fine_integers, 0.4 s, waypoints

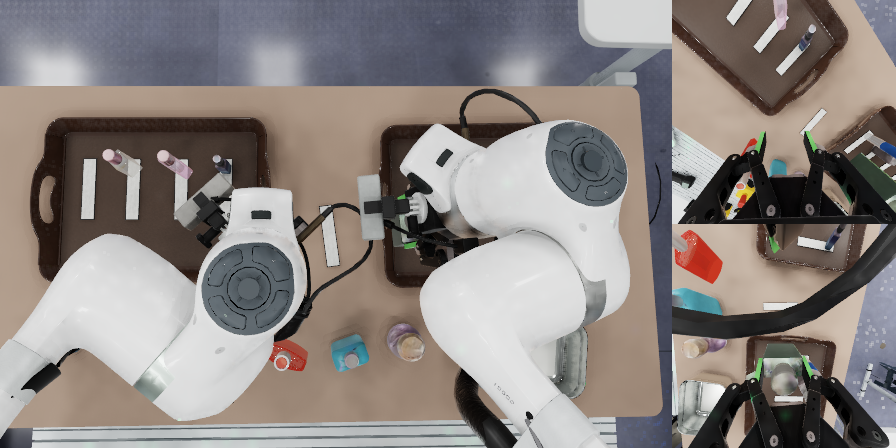R 538 -112 170, -4 26 -96, 99 12 -1, 63. L 487 94 153, 9 10 -99, 71 -71 -1, 66. Camera 465 13 854, 10 -3 -99, 0 -100 3
53813,-11153,16973,-19443,-21840,-2524,6337,48657,9376,15281,-28431,-11766,-1918,6562

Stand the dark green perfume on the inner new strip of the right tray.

60367,-25717,18919,-20270,-21095,-2747,2323,40077,-4484,16270,-28792,-11898,-805,6480
